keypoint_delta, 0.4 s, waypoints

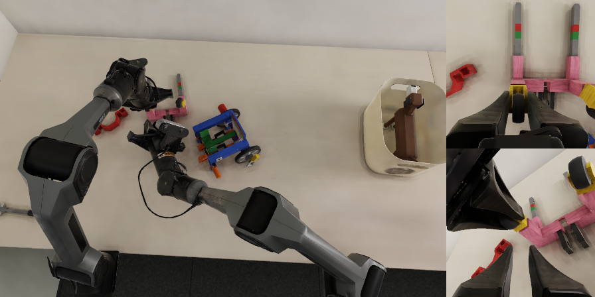R -197 807 391, -38 34 86, 75 66 7, 16. L -212 790 448, -5 97 24, 99 1 16, 19. Camera 878, 0 93 37, 100 0 0

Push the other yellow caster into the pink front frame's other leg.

R500500500503503500497497500 L501502499479502490517502496
